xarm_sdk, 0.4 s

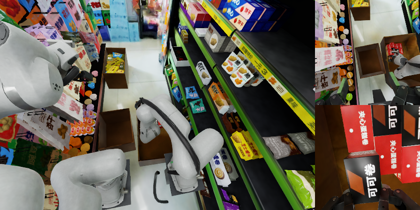R 398 -43 -1003, 10 0 -99, -3 -100 0, 45. L 348 276 -176, 50 0 -87, -1 -100 0, 88. Camera -98 19 259, 54 -15 -83, -16 -99 7
right.set_servo_cartesian([398.2, -43.5, -1002.7, -179.9, -6.0, -1.8])
right.set_gripper_position(434)
left.set_servo_cartesian([348.2, 276.4, -176.4, 180.0, -29.7, -0.5])
left.set_gripper_position(850)

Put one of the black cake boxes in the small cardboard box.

right.set_servo_cartesian([387.7, -40.3, -902.5, -180.0, -5.8, -1.8])
right.set_gripper_position(39)
left.set_servo_cartesian([349.6, 275.6, -107.6, 179.7, -29.3, -0.4])
